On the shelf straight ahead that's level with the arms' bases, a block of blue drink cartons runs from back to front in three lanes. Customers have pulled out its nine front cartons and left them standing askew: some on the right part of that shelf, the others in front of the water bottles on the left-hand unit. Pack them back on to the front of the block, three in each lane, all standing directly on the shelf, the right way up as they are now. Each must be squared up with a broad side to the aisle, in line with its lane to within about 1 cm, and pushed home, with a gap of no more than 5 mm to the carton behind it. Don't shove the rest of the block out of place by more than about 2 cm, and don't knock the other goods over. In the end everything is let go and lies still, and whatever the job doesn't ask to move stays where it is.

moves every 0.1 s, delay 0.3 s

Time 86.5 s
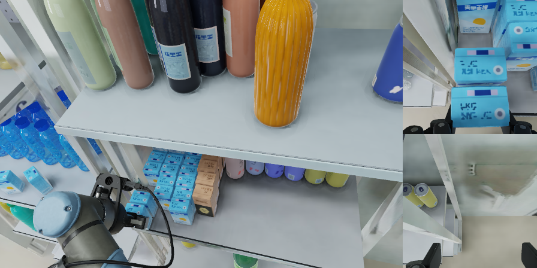C549 R606588304513587547597499474088 L433677335511591539597500474050

L502499508
L502499507
L501500507
L501500506
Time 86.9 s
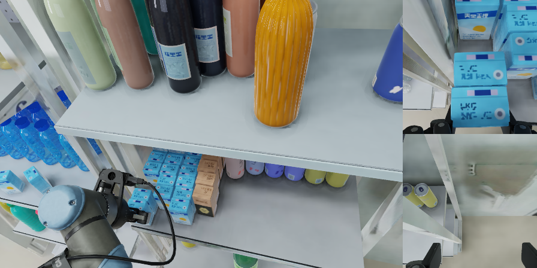C549 R606588304513587547597499474088 L434677338511591539597499474050

L501499506
L501499505
L500499505
L500500504
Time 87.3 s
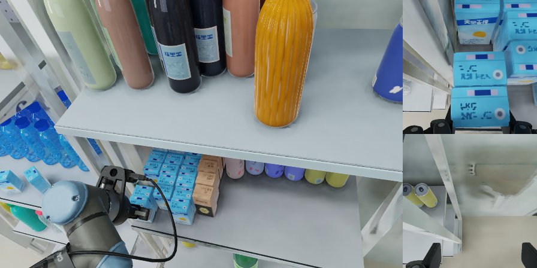C549 R606588304513587547597499474088 L435677340511591539597499474050

L500499504
L501499504
L501499504
L501500503
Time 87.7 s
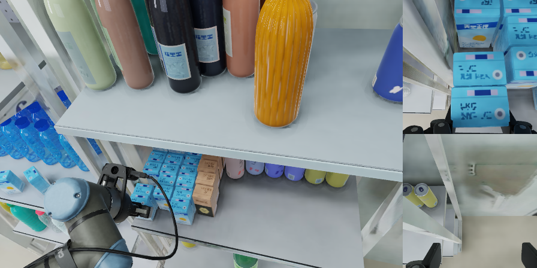C549 R606588304513587547597499474088 L435677342511591539597499474050

L500500503
L500499503
L500499503
L500499503
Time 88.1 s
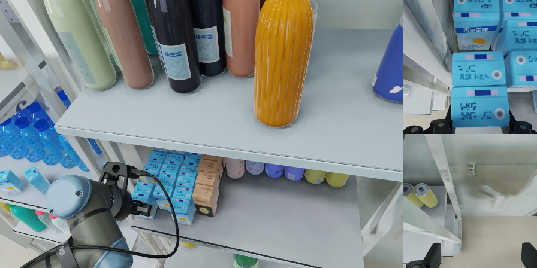C549 R606588304513587547597499474088 L435677342511591539597499474050

L500500503
L500500504
L500501503
L500500503
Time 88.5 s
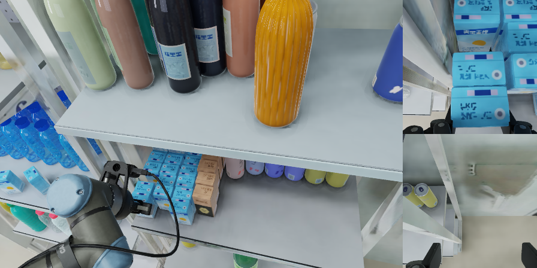C549 R606588304513587547597499474088 L435677343511591539597499474050

hold
hold
hold
hold
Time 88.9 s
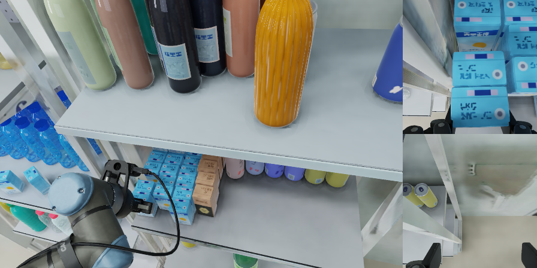C549 R606588304513587547597499474088 L436677344511591539597499474050

L500500500500501500514
L500500500500501500513
L500500500500501500513
L500499500500500500506
L498490493
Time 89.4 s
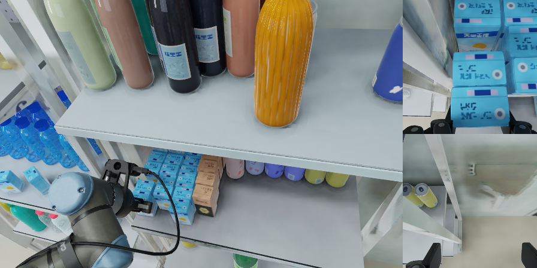C549 R606588304513587547597499474088 L436677344511591539596500473056

L496481486
L493469478
L492465474
L494475482
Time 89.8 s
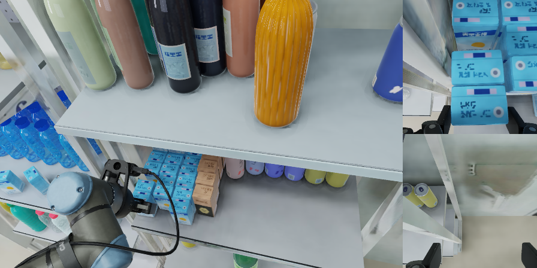C549 R606588304513587547597499474088 L435675343511592539596499473062

L497489493
hold
hold
hold
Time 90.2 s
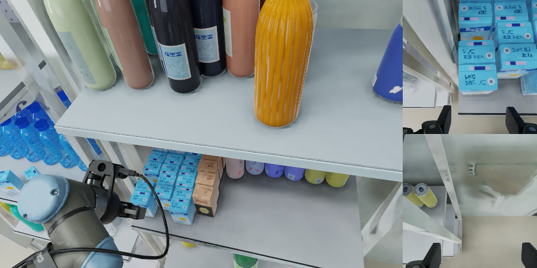C549 R606588304513587547597499474088 L433665336511591539596500473062

hold
L496498503
L483494511499504500500
L464490522499508501500
L445490531498511500500
L432493535499512500500
L425497534500513499500
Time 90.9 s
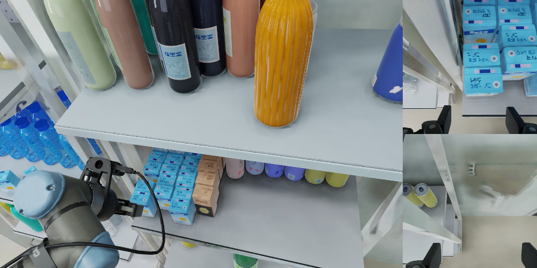C549 R606588304513587547597499474088 L430664338512592538596500471062

L426502528501512500500
L436505521501510499500
L456506512501506500500
L480503505
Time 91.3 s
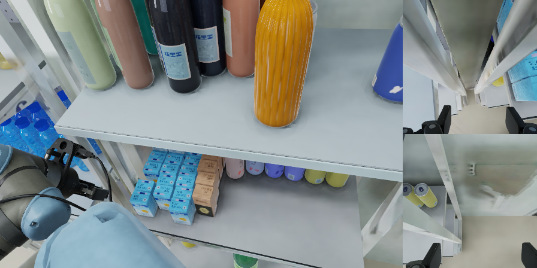C549 R606588304513587547597499474088 L402662351518592535589500455062

L495501500
hold
hold
hold
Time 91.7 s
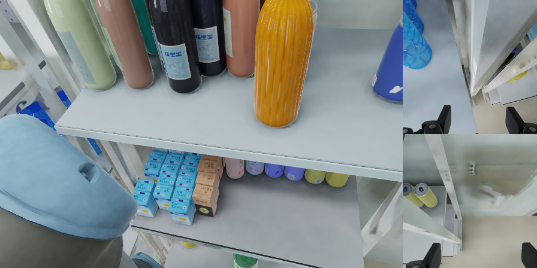C549 R606588304513587547597499474088 L391663354520592535587500450062

L492499502500501500500
L473496509499504500500
L446494516499509500500
L421494520499513500500
L406499519499515500500
L402504516500516500500
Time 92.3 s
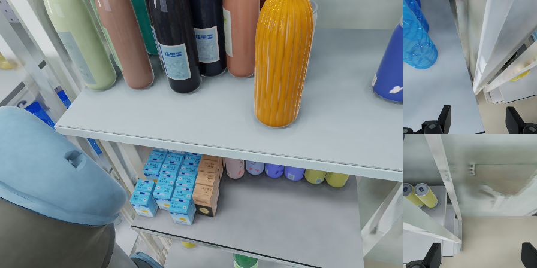C549 R606588304513587547597499474088 L383662357522592533584500446062

L408509510500515499500
L424511504501513499500
L450509501500508499500
L478506499500504500500
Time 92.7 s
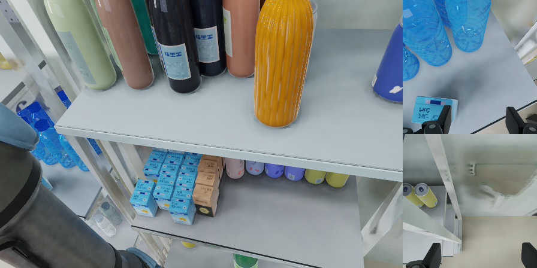C549 R606588304513587547597499474088 L353661362527592529574500432062

L495502499
hold
hold
hold
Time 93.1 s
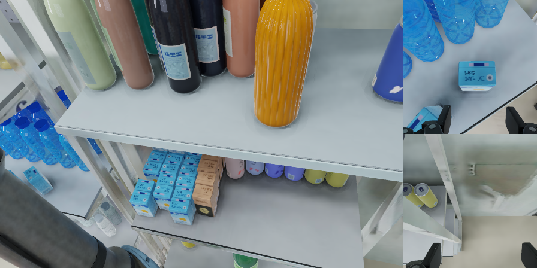C549 R606588304513587547597499474088 L336664363530592527567500426062

L509512507
L526531520
L535540525
L524526517
L508509505
hold
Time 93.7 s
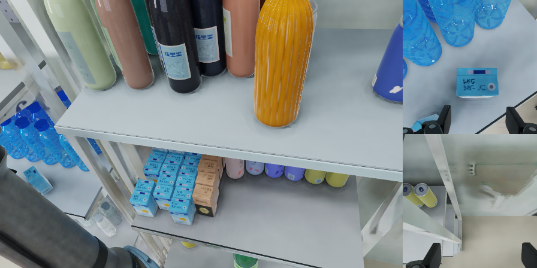C549 R606588304513587547597499474088 L341670367530592527567500426062

hold
hold
L501501500500499500460
L501501500500499500460
L501500500500500500460
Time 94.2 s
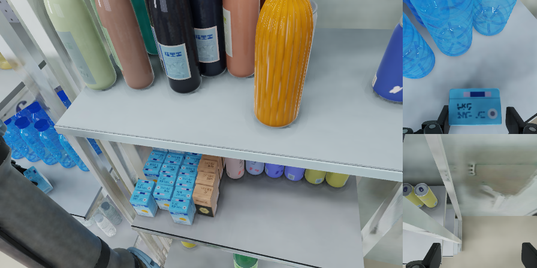C549 R606588304513587547597499474088 L345674369530592527567500426062

L501500500500500500460
L501500500500500500460
L500500500500500500460
L498493493
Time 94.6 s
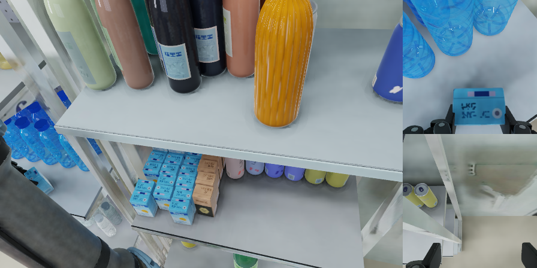C549 R606588304513587547597499474088 L345674369530592527567500426049

L496487485
L493479474
L492475470
L494482479
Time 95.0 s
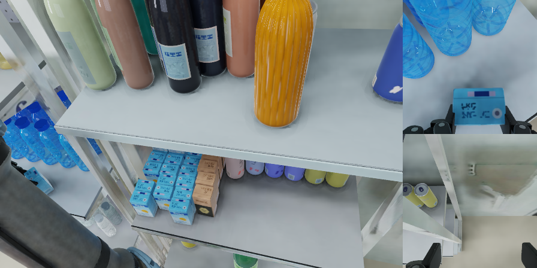C549 R606588304513587547597499474088 L345673368530592527567500426049

L498491491
hold
hold
hold
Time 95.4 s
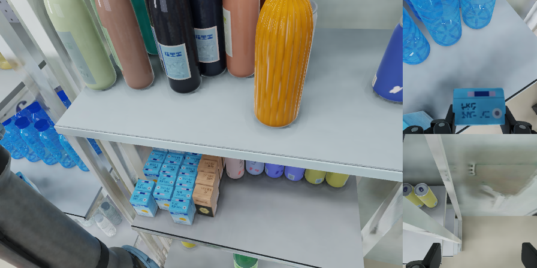C549 R606588304513587547597499474088 L342666360530592527567500426049

hold
L505498500500499500490
L520493499499497500490
L541486497499493501490
L563480494498490501490
L580479488498487502490
L593482482498485502490
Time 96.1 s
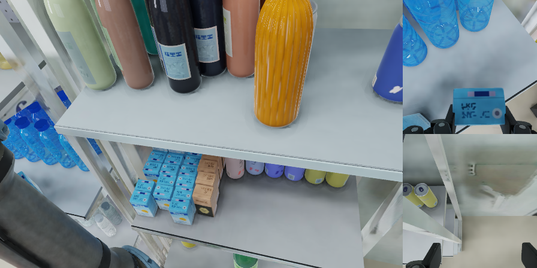C549 R606588304513587547597499474088 L347665359529592527569499427049

L600489475499483502490
L602498469500482501490
L600508463500482500490
L593517460501482500490
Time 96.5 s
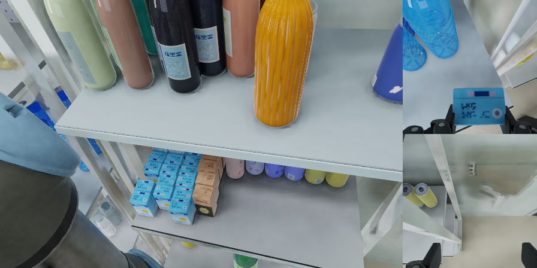C549 R606588304513587547597499474088 L376658355523593529580499440049

L582524460502484500490
L569529463503485500490
L555528469503488499490
L540524476502490499490
